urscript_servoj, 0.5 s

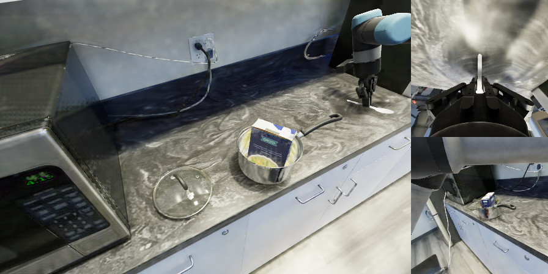R joints -213 -41 56 -89 -106 -43, 645 -346 39, -38 -8 -92, 21 -98 -1, 11. Camera 341 467 492, 68 -30 -67, -47 -88 -8
servoj([-3.7233, -0.7072, 0.9737, -1.5453, -1.8527, -0.7539])
rq_move(223)

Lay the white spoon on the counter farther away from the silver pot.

servoj([-3.7234, -0.7034, 0.9894, -1.5635, -1.8528, -0.7541])
rq_move(255)
